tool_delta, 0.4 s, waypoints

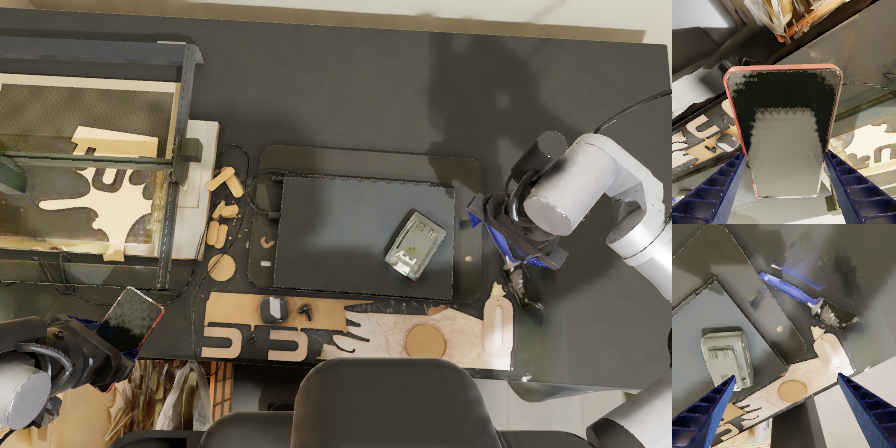R 286 909 180, 0 100 0, 80 0 -60, 102. L -362 901 14, 10 98 15, -84 1 54, 77. Camera 1105, 0 97 23, 100 0 0

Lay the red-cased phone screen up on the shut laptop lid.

R500500500500500500501 L377462588528480490485
